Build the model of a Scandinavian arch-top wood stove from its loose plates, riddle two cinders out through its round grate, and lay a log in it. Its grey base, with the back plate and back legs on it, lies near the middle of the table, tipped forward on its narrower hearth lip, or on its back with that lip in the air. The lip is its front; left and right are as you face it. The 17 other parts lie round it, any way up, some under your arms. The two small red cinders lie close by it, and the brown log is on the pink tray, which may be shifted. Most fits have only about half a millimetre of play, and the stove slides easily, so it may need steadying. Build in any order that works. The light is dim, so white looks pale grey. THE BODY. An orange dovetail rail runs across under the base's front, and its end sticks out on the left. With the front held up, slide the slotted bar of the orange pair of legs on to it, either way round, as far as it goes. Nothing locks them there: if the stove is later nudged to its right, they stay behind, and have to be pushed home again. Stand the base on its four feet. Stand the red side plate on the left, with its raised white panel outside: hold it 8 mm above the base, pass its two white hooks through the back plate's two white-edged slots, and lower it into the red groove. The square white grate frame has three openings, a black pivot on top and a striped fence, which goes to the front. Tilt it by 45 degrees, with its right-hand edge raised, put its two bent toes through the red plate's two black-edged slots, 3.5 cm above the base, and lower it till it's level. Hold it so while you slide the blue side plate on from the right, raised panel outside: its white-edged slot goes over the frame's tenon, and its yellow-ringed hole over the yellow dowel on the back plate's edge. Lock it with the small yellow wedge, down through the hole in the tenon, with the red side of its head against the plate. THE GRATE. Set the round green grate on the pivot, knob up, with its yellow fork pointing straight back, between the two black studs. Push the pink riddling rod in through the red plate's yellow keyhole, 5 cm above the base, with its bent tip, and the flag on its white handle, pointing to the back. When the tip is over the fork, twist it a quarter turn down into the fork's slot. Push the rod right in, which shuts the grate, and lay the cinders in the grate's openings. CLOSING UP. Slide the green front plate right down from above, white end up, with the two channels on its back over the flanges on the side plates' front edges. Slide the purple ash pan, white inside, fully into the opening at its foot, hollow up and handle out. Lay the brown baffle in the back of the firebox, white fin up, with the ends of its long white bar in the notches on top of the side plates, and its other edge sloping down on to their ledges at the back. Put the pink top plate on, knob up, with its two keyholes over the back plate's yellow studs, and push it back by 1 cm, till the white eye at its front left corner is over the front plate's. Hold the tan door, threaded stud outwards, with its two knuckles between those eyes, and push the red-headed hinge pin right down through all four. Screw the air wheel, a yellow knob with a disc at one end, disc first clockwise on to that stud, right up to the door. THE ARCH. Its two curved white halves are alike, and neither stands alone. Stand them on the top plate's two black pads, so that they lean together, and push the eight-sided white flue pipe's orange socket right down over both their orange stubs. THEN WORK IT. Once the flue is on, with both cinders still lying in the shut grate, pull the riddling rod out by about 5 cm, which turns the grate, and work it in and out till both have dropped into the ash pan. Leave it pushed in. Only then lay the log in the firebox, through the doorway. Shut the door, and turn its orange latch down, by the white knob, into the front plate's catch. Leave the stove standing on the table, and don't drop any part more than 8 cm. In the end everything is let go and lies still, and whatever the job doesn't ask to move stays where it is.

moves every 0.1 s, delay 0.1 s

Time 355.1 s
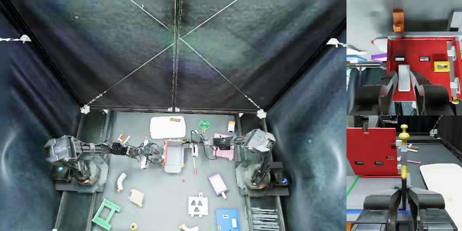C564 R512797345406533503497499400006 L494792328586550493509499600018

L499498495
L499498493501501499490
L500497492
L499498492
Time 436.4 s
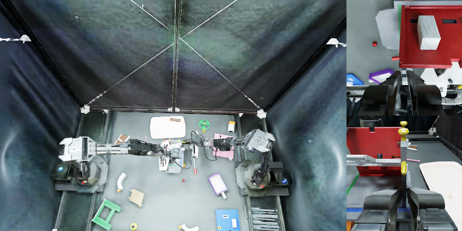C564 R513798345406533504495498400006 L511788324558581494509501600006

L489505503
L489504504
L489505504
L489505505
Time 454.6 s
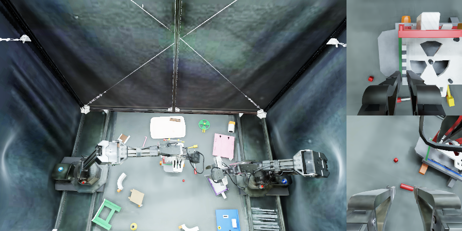C564 R550798302424564496530531410029 L510797324498600498509502600006

R532511452508477489500 L502500497
R531510454509476489500 L502500497
R530511457509476488500 L502500497
R528509459509476488500 L502500498
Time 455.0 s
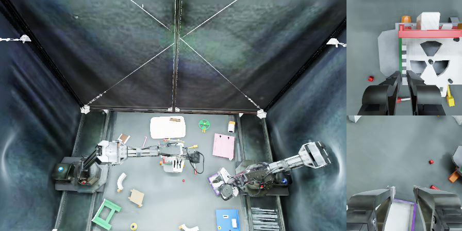C564 R564802283437575482561534428029 L510797324498600498509502600006

R525506461509478487500 L502500497
R524505461510479487500 L502500498
R524505461511479486500 L502500498
R523505462512479486500 L502501498
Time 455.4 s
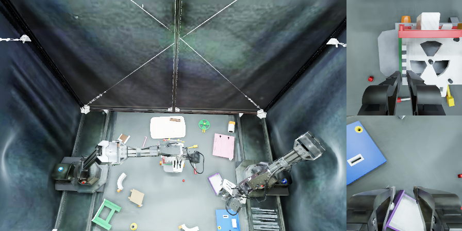C564 R574804270454586476582530450029 L510797324498600498509502600006

R523505463513480486500 L502500498
R523505463513480486500 L502500498
R524505463514481485500 L502500498
R524505463515482485500 L501500498
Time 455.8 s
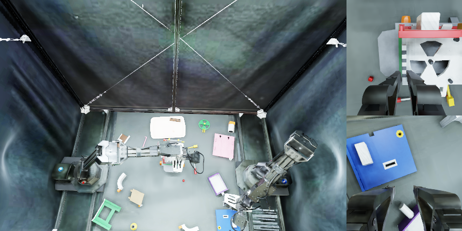C564 R581805260472594481594522472029 L510797324498600498509502600006

R523505466514484487500 L501501498
R520504471512486489500 L502500497
R516503476509489492500 L502500497
R514502479508491493500 L502500498
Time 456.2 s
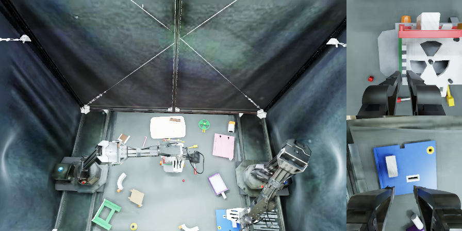C564 R589807249491599493599509492029 L510797324498600498509502600006

R511502484506492494500 L501501498
R509502486505493495500 L501500498
R506501492503496498500 L502500498
R504501495502497499500 L502500498
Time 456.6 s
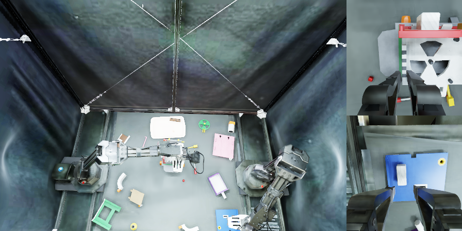C564 R592807245496600498600504498029 L510797324498600498509502600006

R502501496501497500500 L502500498
R502501497 L501500498
R502501497 L502500498
R502501497 L501501498
R502501497 L502500497
R502501497 L502500498
R502501497 L502500498
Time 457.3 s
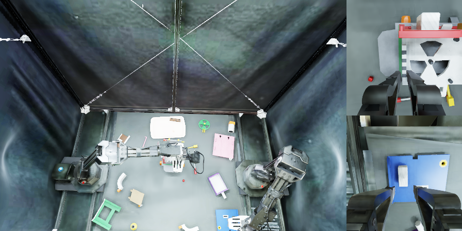C564 R592807245497600498600503499029 L510797324498600499509502600006

hold
hold
L501500498
L501501498
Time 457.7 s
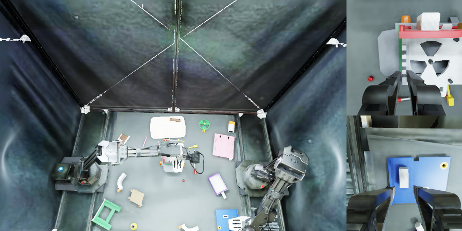C564 R593807244496600498600504500029 L510797324498600499509501600006

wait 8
R500508503501501499500
R500515504
R500517506
R500516507
R500515507
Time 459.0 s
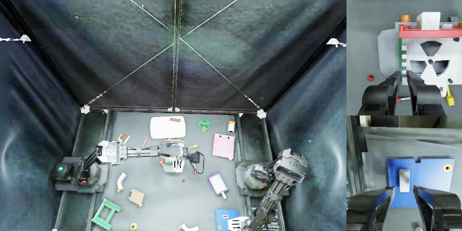C564 R593811244497600498600503501029 L510797324498600499509501600006

R499511506
R499510506
R499510506
R499511507
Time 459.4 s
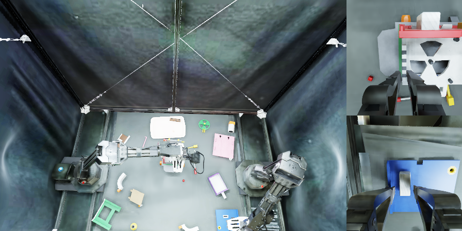C564 R593814244497600498600503501029 L510797324498600499509501600006

R499509507501503499500
R499505507
R500504507
R500502504501501500500
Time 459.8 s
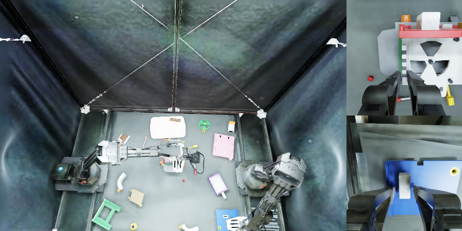C564 R593816244497600498600503501029 L510797324498600499509501600006

R500501501
hold
hold
hold
hold
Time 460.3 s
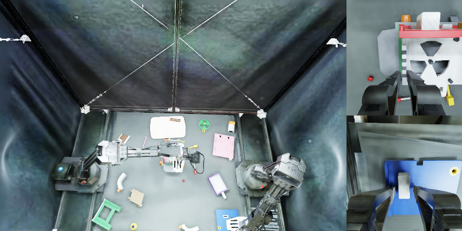C564 R592816244497600499600503500029 L510797324498600499509501600006

hold
hold
hold
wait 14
R499500500499500500471
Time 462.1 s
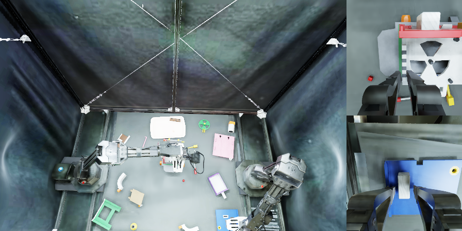C564 R592816244497600499600503500029 L510797324498600499509501600006

R500500501499499500471
R500500501500500500483
R500500501500500500483
R500500501500500500483
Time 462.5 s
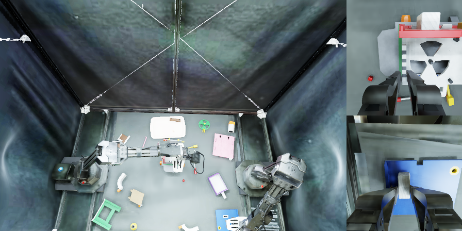C564 R592816244497600499600503500017 L510797324498600499509501600006

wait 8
R500492501
R500485500
R500470500
R498457497
R492456503494502503490
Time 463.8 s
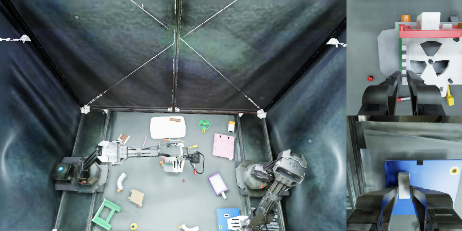C564 R593808245497600500600503500017 L510797324498600499509501600006

R487460511490505506490
R483474516485509510490
R484486518482511512490
R483494519481512514490
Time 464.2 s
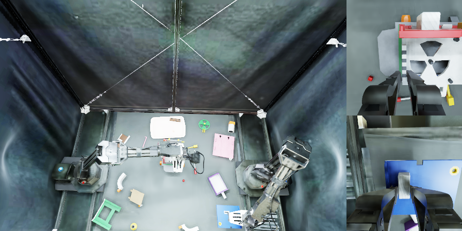C564 R588797250486598485599512491017 L510797324498600499509501600006

R482496520481512515490
R481498522481513515490
R480498522481514516490
R479498524482515516490
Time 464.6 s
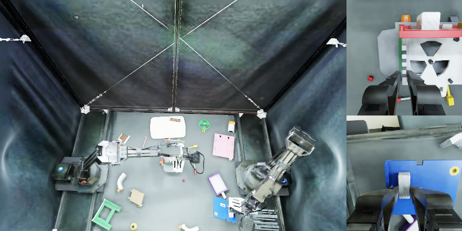C564 R581796257465587466592526471017 L510797324498600499509501600006

R479498524483514516490
R479498526484515516490
R478498526485517516490
R477498529487518515490
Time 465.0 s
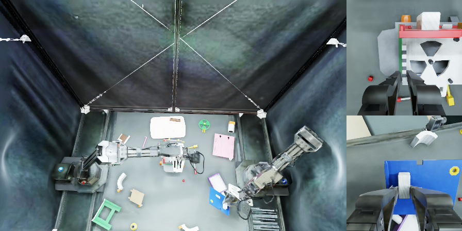C564 R574795265444572459580535451017 L510797324498600499509501600006

R476498531488518514490
R474498535488520513490
R472498537489522512490
R471498540488523510490
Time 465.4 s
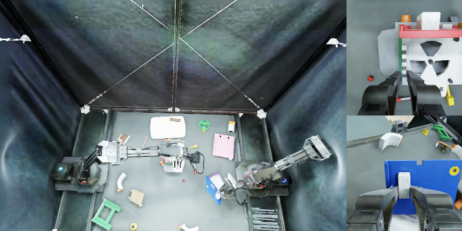C564 R563793278421552467556539427017 L510797324498600499509501600006

R470498543488524509490
R469499546486523508490
R469499546485522508490
R467498547484520510490
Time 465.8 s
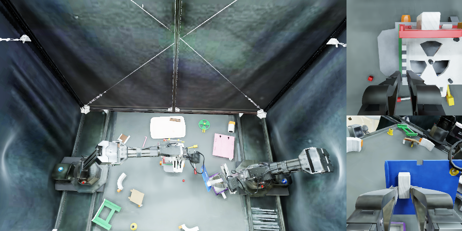C564 R554792292410541483531532411017 L510797324498600499509501600006

R465496546484517513490
R464495548483515516490
R465494547482514518490
R472496540485510517490
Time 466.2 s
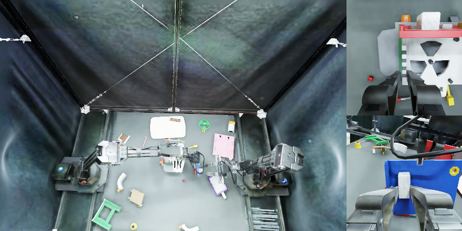C564 R541790309403524497507516402017 L510797324498600499509501600006

R477496532488507516490
R483498525491505513490
R486498520493503511490
R490499514495502509490
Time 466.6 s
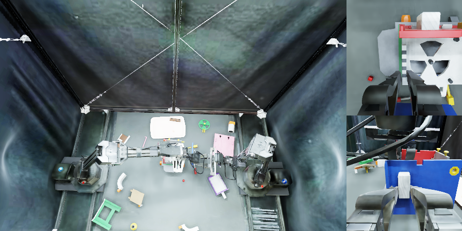C564 R534789320400507504496503400017 L510797324498600499509501600006

R493499512496502507490
R496499506498501505490
R498500503
hold
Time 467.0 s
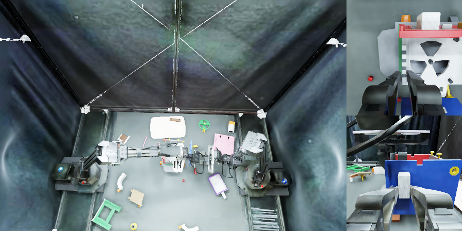C564 R531788323400500505495500400017 L510797324498600499509501600006

hold
hold
hold
hold
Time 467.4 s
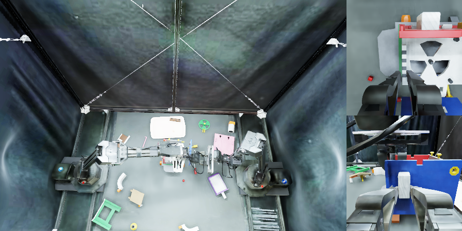C564 R531788323400499505495500400017 L510797324498600499509501600006

hold
hold
hold
R496502499
R492502499499499499490
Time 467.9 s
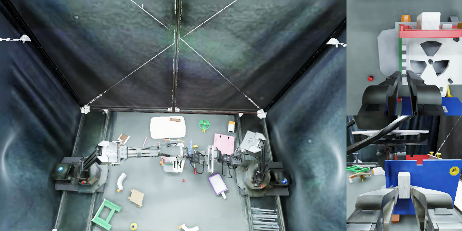C564 R531788324400499506494499400017 L510797324498600499509501600006

R491503498
R491503496
R491502496
R491502496
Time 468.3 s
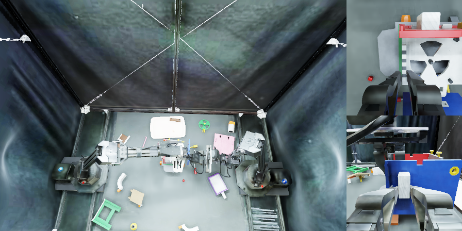C564 R528789324400499506494499400017 L510797324498600499509501600006

R493502496
R496502496
R497501497
R498501498
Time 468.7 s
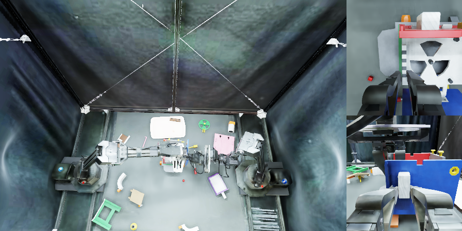C564 R527789324400499506494499400017 L510797324498600499509501600006

R499500499
hold
hold
hold
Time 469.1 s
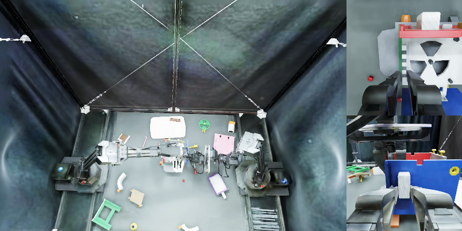C564 R527789324400499505495498400017 L510797324498600499509501600006

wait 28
R499500500
R498499501
R497499500
R496499499
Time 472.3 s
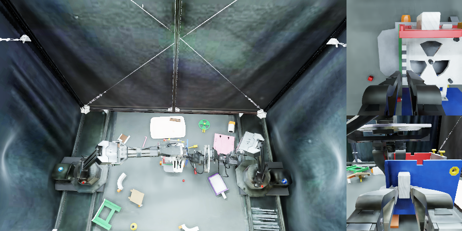C564 R526789324400500505495498400017 L510797324498600499509501600006

R496499498
R495499497
R495500496
R495500496
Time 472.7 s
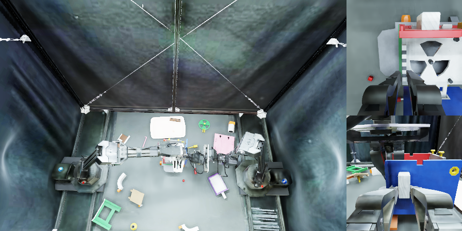C564 R525789325400500506494498400017 L510797324498600499509501600006

R496500497
R496500498
R496500498
R497500498
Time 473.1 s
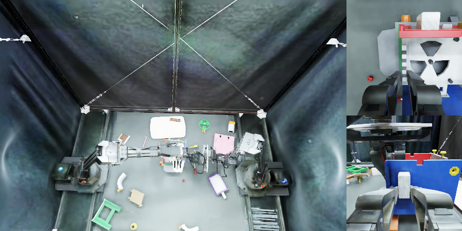C564 R524789325400500505495498400017 L510797324498600499509501600006

R498500499
R499500500
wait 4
R498500499
R497500498
R496502497
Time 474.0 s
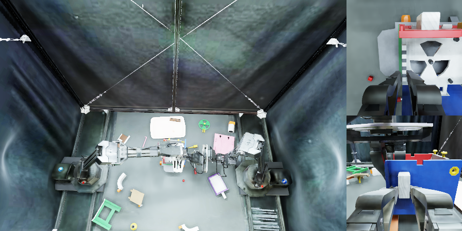C564 R523789325400500505495498400017 L510797324498600499509501600006

R496503497
R496504498
R495504497
R495504497
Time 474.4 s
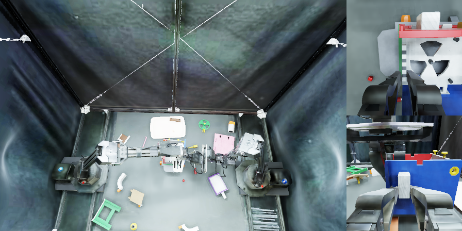C564 R522789325400499505495498400017 L510797324498600499509501600006

R495504497
R497504498
R498504497
R498502498
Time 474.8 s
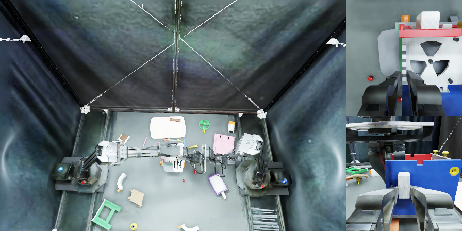C564 R522789325400499505495498400017 L510797324498600499509501600006

R499501500
hold
hold
hold
hold
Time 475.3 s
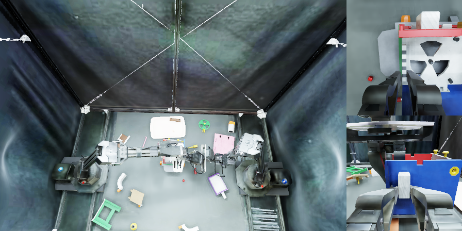C564 R522789325400500505495498400017 L510797324498600499509501600006

hold
hold
L500500500500500500514
L500500500500500500509
L500500500500500500506
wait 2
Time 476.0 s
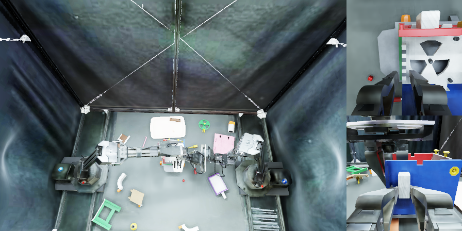C564 R521789325400500505495498400017 L510797324498600499509501600015

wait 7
L500494500
L500489500
L501479500
L501473500
L501464500
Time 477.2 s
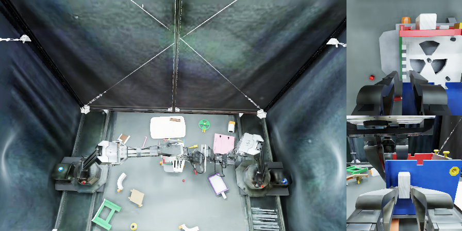C564 R521789325400500505495498400017 L510793324497600499509501600015

L501457500
L500450500500500497523
L498446501500500497523
L491457503504498492513
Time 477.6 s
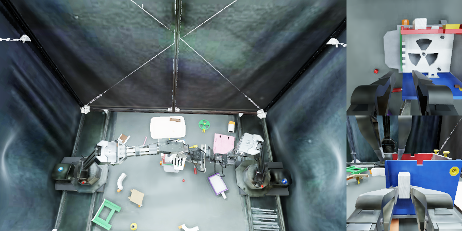C564 R521789325400500505495498400017 L510782324497600499508501600030

L484470506509496486500
L485483506512496480500
L487492504513498478500
L489496504512500476500
